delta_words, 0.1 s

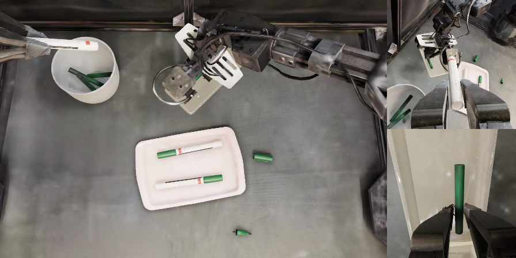R 29 687 310, -10 99 8, -71 -13 69, 8. L -202 402 220, 87 46 17, 36 -36 -86, 13. Camera 703, 1 97 25, 100 -1 0

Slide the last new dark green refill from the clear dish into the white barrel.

R right 0 close 8 L right 20 down 10 near 19 tipnear 4 cw 3 tipright 3 close 13
